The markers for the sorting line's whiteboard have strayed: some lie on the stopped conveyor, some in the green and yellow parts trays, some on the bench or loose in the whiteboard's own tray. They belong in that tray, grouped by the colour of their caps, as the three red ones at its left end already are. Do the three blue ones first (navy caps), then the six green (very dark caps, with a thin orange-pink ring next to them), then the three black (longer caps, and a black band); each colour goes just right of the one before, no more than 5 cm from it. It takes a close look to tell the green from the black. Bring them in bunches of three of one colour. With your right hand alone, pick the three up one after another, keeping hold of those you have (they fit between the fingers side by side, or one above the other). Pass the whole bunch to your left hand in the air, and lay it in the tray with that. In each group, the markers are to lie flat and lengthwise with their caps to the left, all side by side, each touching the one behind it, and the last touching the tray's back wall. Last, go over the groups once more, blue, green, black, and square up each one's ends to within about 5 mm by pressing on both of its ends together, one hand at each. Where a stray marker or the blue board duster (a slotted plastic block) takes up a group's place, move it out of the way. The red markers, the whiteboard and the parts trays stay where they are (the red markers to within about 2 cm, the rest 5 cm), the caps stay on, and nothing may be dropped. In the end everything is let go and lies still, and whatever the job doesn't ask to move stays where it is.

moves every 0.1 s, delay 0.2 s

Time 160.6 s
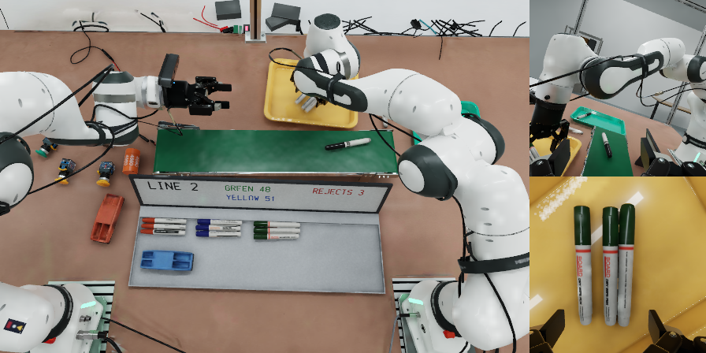C570 R547768419501600498575498434088e601661321 L488706383600501498498466406076e389626298

R497505509503500501500 L502501508499496499500
R497502508503499501500 L502501507499496499500
R498502508503499501500 L502500507499496499500
R498503507503499501460 L502501505
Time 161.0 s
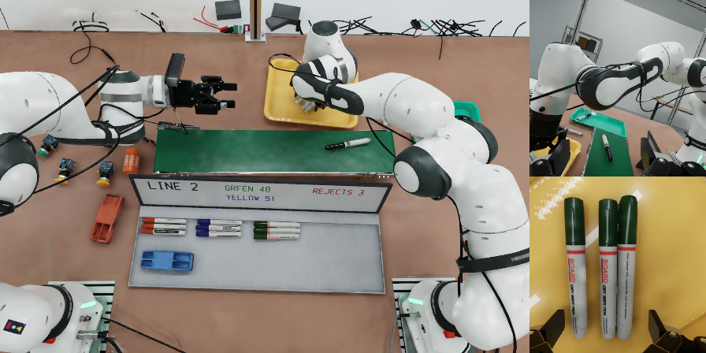C570 R547772419501600497575498434088e600665321 L490706384600500499499466406076e390627299

R498503507503499501460 L502502502
R499503506502499501460 L502501500
R500504504502499500460
R500504503501499500460
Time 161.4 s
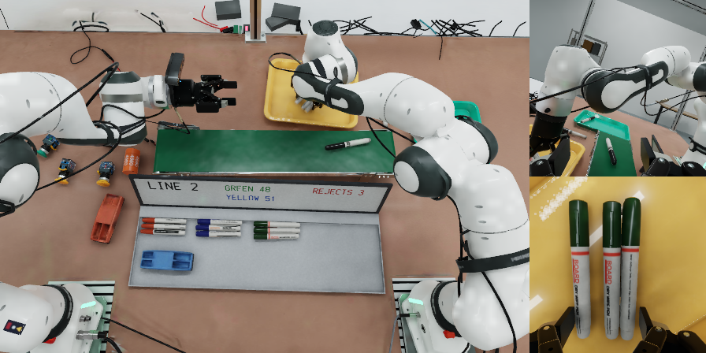C570 R547772420500600499575499434063e600665321 L491706385600500502501465406076e391627299

R501504502501499500460
R501504501501499500460
R501504501500499500460
R501504500
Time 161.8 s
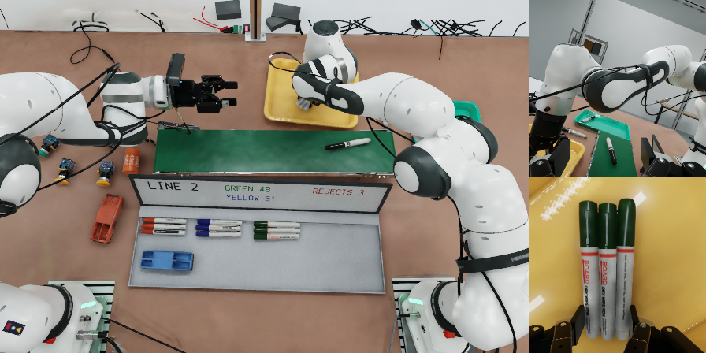C570 R546772421500600500575500434050e600665321 L491706385600500502502465406076e391627299

R501504500
R501504500
R501504500
R501490500
R501476500
R498462497500502500490
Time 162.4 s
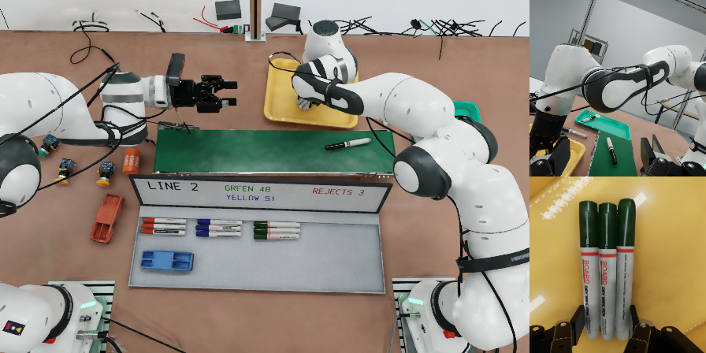C570 R546772421500600500575500434050e600665321 L491706385600500502502465406076e391627299

R496449495500505500490
R490440489499509501490
R486438481498514501490
R481440473497519503490
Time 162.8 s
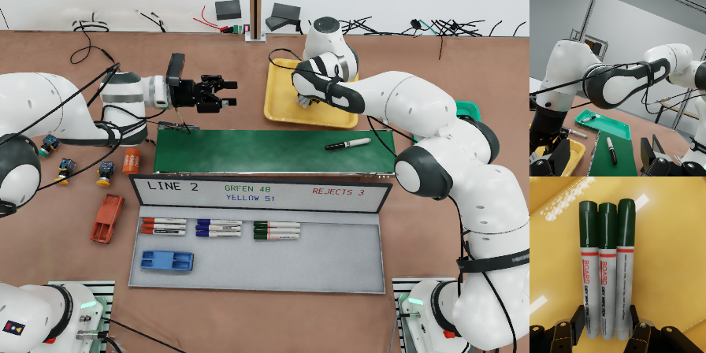C570 R546767423499600502575502434050e600663321 L491706385600500502502465406076e391627299

R477444466496523506490
R477446462495525510490
R478447461494526513490
R479446461494526516490
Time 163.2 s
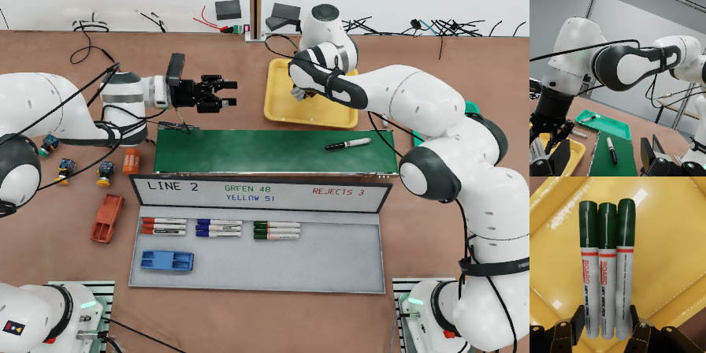C570 R539755420495600503564505423050e600656318 L491706385600500502502465406076e391627299

R478446460493526519490
R477446458492525523490
R476446457490525526490
R477446456488524529490
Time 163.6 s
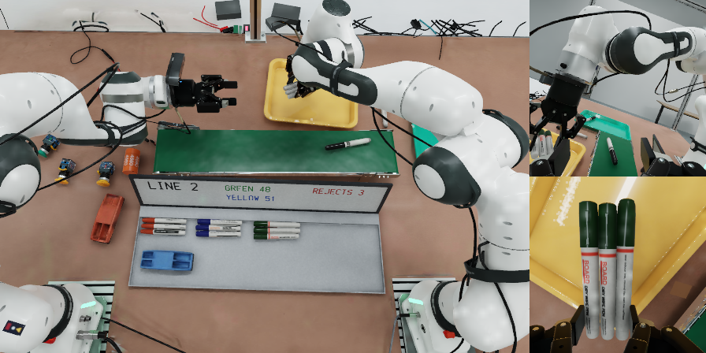C570 R531744415480598502543510410050e602645313 L491706385600500502502465406076e391627299

R478446456487523531490
R478445457485522534490
R478445457485519536490
R478446457484517539490
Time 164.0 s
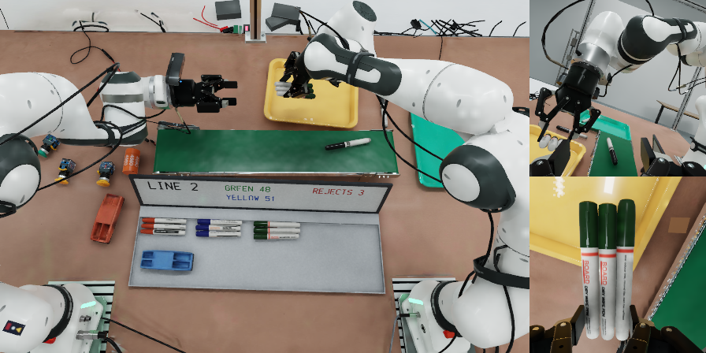C570 R522732408452588500517510402050e609635309 L491706385600500502502465406076e391627299

R478448458483515541490
R478449459481512544490
R477449460480510547490
R478447463481506545490
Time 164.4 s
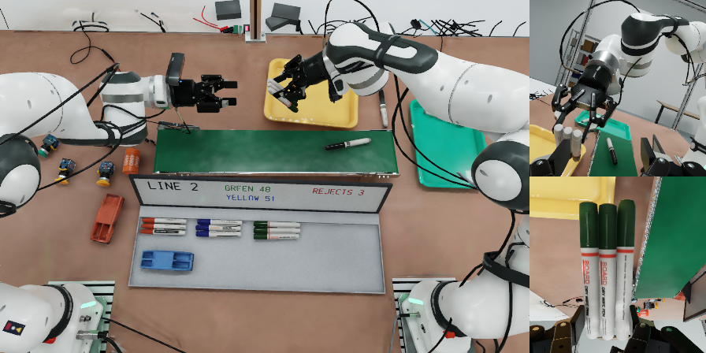C570 R514721400421561500496495400050e618630307 L491706385600500502502465406076e391627299

R479446468483504543490
R481446476487502536490
R482446481490501531490
R486455486494500521490
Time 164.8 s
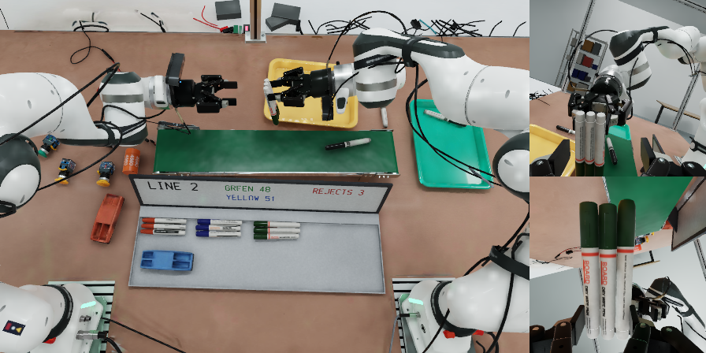C570 R509711392403522500494473404050e626630309 L491706385600500502502465406076e391627299

R490464489497499513490
R493471490498499508490
R494473491499499507490
R495473492499499506490
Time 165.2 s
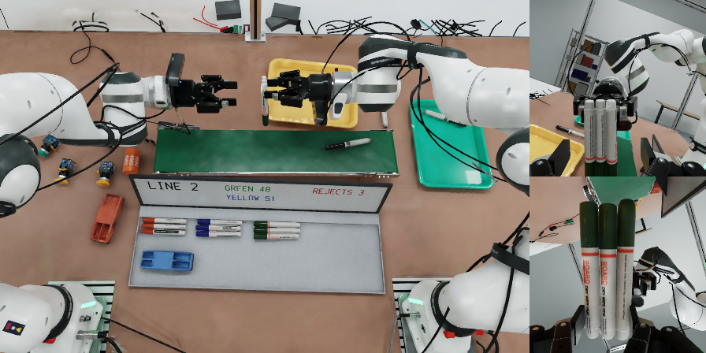C570 R507706390400506500498466406050e629632311 L491706385600500502502465406076e391627299

R495474492499499506490
R497479493500500505490
R499486494
R501493495
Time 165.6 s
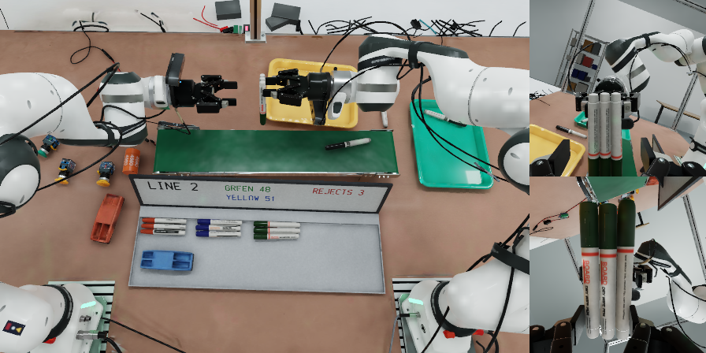C570 R505701389400502499500466406050e629632311 L491706385600500502502465406076e391627299

R502498495
R503500496
R502500497
R501500498
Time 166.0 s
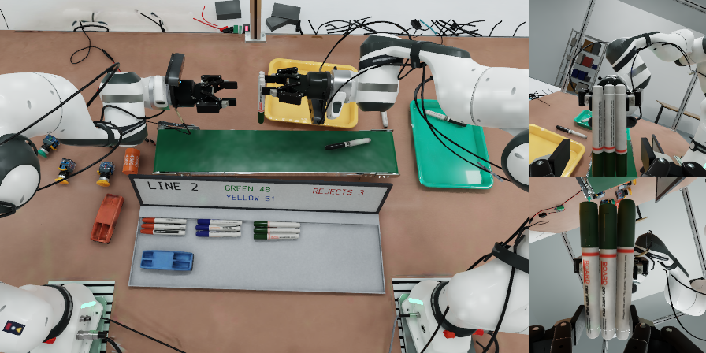C570 R505699389400499499501465406050e630631311 L491706385600500502502465406076e391627299

hold
hold
hold
R500501502
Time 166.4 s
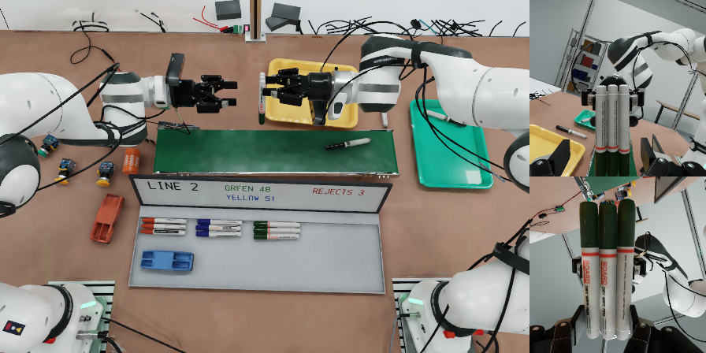C570 R505698387400500499501466406050e630630310 L491706385600500502502465406076e391627299

R500501502
R500501502
R500501502
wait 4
L512500499
L523500499
L536500499501501501500
L545500501
L547500505
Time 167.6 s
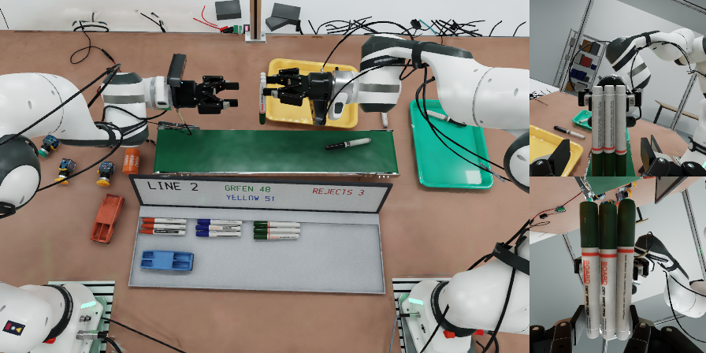C570 R506699388400500499501466406050e630630310 L493705384600500501500465406076e392627299

L545501508
L536503511
L529505513
L519506514
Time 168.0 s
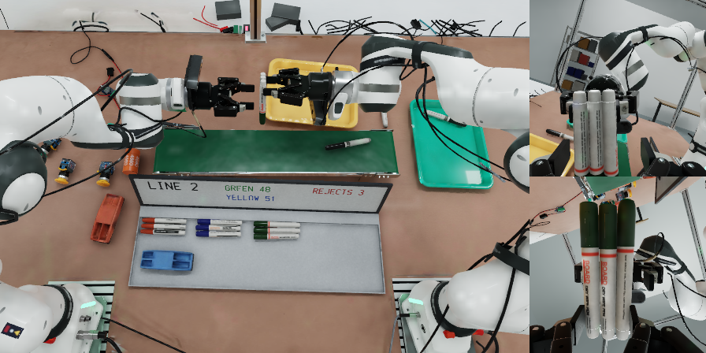C570 R505699388400500499501466406050e630630310 L504704381600501499500467406076e395627298

L514506514
L511505513
L510504512
L510504512
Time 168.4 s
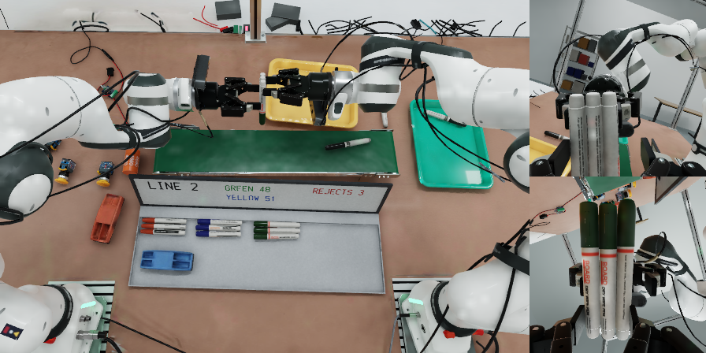C570 R505699388400500499501466406050e630630310 L508704381600501499500467406076e396629299

L510504511
L509504510499499500460
L507503507499499500460
L504502504499499500460
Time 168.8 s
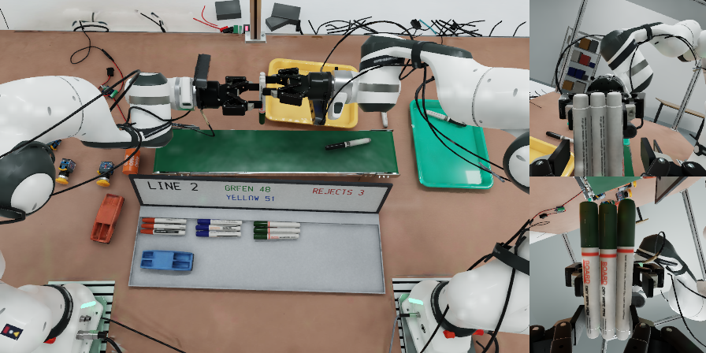C570 R505699388400500499501466406050e630630310 L509705383600501500501467406075e397630300

L501500502500500500460
L500499499500500500460
R498500499 L499498499500500500460
R498500499 L499498499500500500460
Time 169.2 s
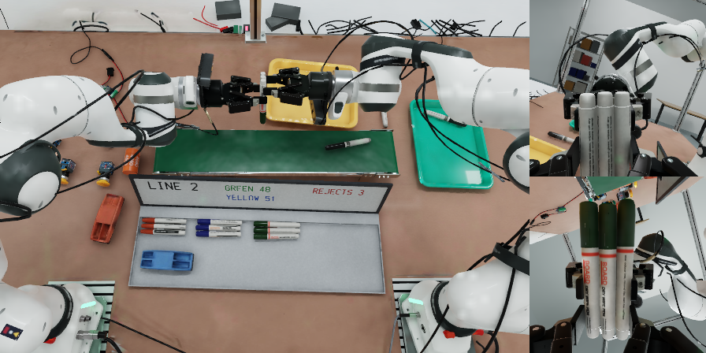C570 R506699388400500500500466406050e630630310 L510706385600501501501466406052e398631301

R498500498 L499498499
R498500498 L499498499
R498500499 L499498499
R498500499 L499498499
R498500499 L499498499
R498500499 L499498499
R498500499 L499498499
R498500499 L499498499
R498500499 L499498499
R498500499 L499498499
R499500498 L499499498
R499501498 L499499498
R499501498 L500499498
R499501498
R499501498
R499501498
R499501499
R500502499
hold
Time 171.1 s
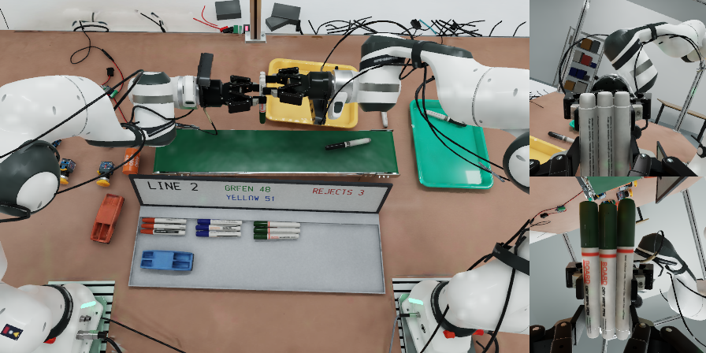C570 R505698388400500500500466406050e630630310 L510705385600501501501466406052e398631301

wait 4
R500501500500500499521
R500501500500500499520
R500501500500500499521
R501501500500500499514
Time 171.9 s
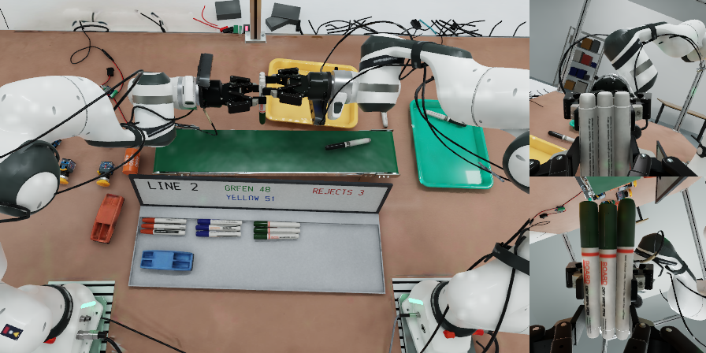C570 R505699388400500499501466406052e629630310 L510705384600501501501466406052e398631301

R506501505 L497503503
R509500507 L495505505
R509499507 L495505505
R508498506 L495505505
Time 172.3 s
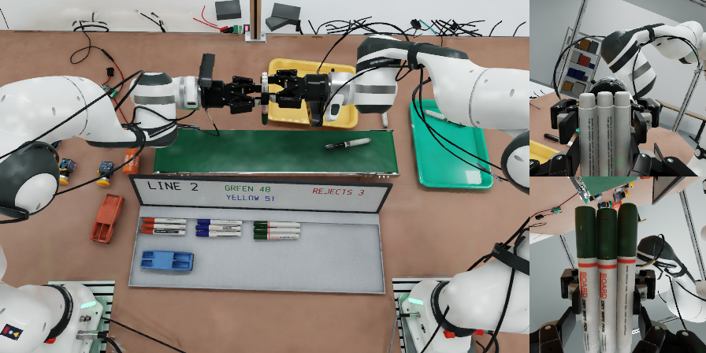C570 R503699386400500498502466406070e629631310 L511704383600500500500466406052e398631300

R506498504 L497504503
R503498501 L498504501
R500498499 L500503500
R499498498 L500503499
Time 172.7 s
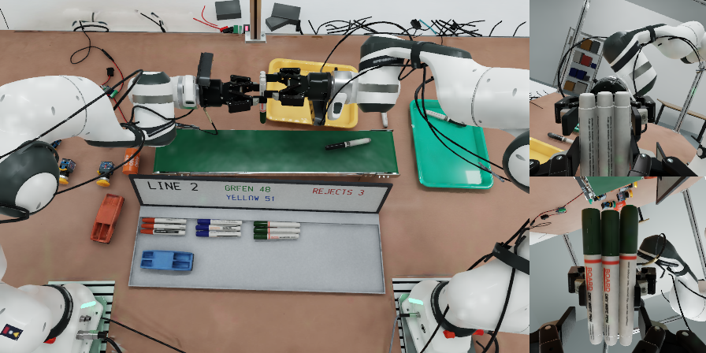C570 R505699388400500500500466406070e630631310 L510704384600501501501466406052e398631300

R512498497 L500502500
R524498497
R536498497
R545498495
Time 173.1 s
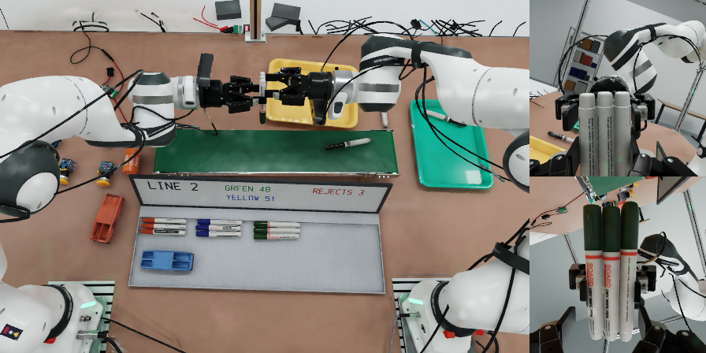C570 R506699389400500500500466406070e630630310 L510705384600501501501466406052e398631300

R544500492499499497500 L501499492501500503490
R539500490499499495500 L502500485502500506490
R542509490499499490500 L504501469504501513490
R546518491499499486500 L505502454505501519490
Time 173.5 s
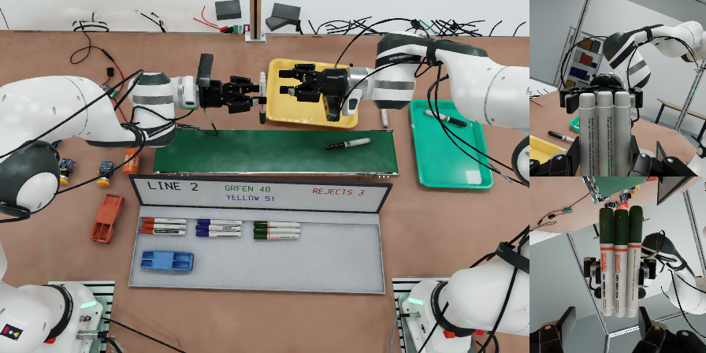C570 R517699392400500500500466406070e634629308 L510706385600501501502466406052e398630300

R561525493499499481500 L506501433507502526490
R574529496499500478500 L504500419508503531490
R582530498499500475500 L501499411507503534490
R585530499499501474500 L498498410507503535490
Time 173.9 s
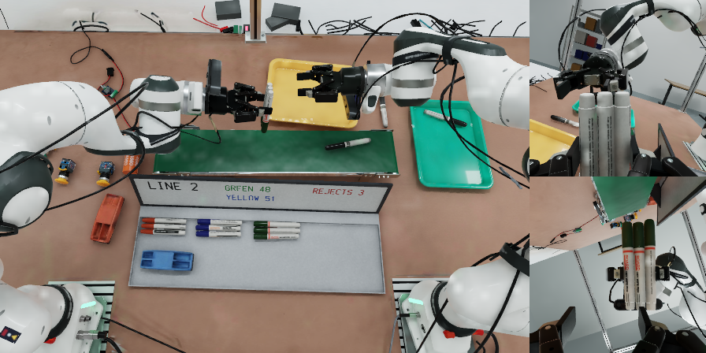C570 R531704393401514499496466406070e636625305 L514709375598518502507471404052e399625293

R584530499499501474500 L495499412508504534490
R582530498499501474500 L494501415508504534490
R580531498499501475464 L493502429506504528490
R580531499499501475464 L492502443505503523490
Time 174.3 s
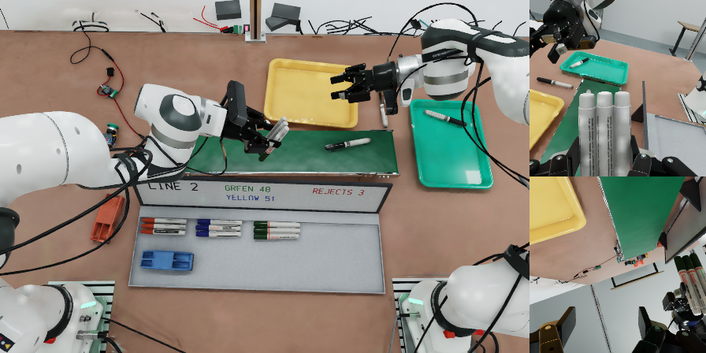C570 R557714396408539499488468406070e639621300 L518709350586552500511481402052e398614275

R580532499499501475465 L491502455505503519490
R580531500499501475481 L491503461504502518490
R579530502500501476500 L493504462504502517490
R578529504500500476500 L495505460504502517490
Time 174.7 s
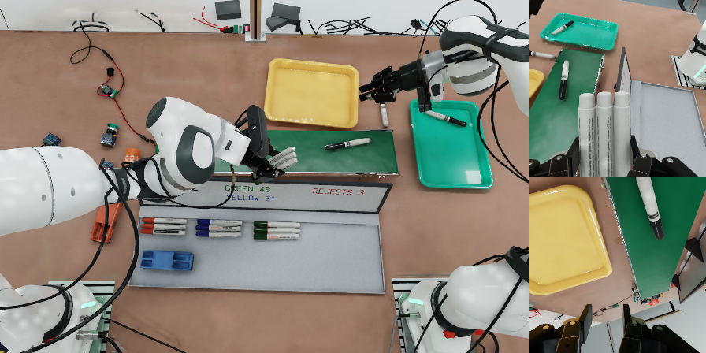C570 R583724398422562499479472407035e641619297 L519710333570571499511488401052e397610265

R577529506500500476500 L495505459504503517490
R577529507499500476500 L495506459504503516490
R576530508499500476500 L496524448504504521490
R575532510499500477500 L497543436504505527490
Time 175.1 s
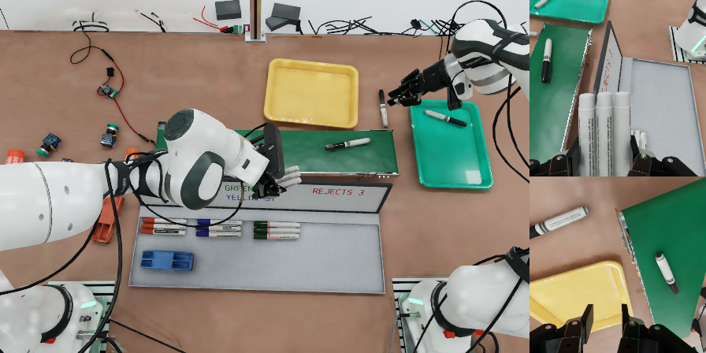C570 R609733400441581500471479407033e643619296 L520713322556583499509493401052e397610262

R574535512499500477500 L499558427504506531490
R574538513499499477500 L504567424503507532490
R575540514499499477500 L509571435502507528490
R575541514498499476500 L513571447502506525490
